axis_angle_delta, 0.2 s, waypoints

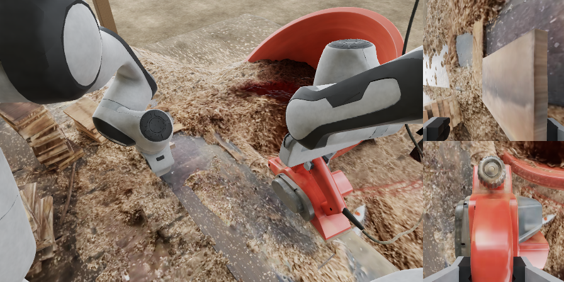R 338 -225 224, -9 -3 -100, 34 -94 0, 31. L 515 222 118, 54 30 -79, -69 -39 -61, 78. Camera -60 25 725, 69 0 -72, -4 -100 -3

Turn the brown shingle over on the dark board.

right position: 1.3 0.1 2.7; rotation: 0.31 -0.95 0.08 4.2; gripper: 0.0
left position: 0.3 0.4 1.7; rotation: 0.70 -0.71 0.05 1.1; gripper: 7.8
